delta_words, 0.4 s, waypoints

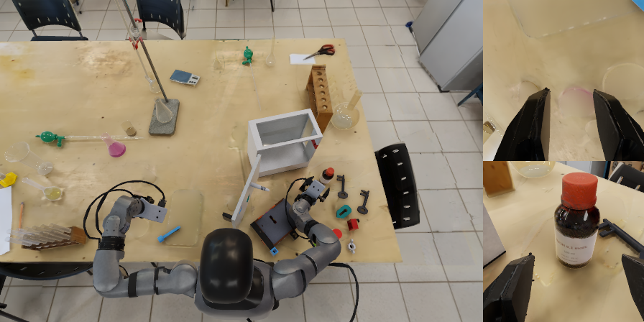R 313 970 376, 63 28 73, 76 0 -65, 69. L -335 872 252, 4 96 28, -33 27 -91, 33. Camera 1024, -1 90 44, 100 1 0

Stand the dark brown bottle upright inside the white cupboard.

R right 40 down 11 away 40 tipaway 1 open 1 L right 0 tipaway 0 open 1
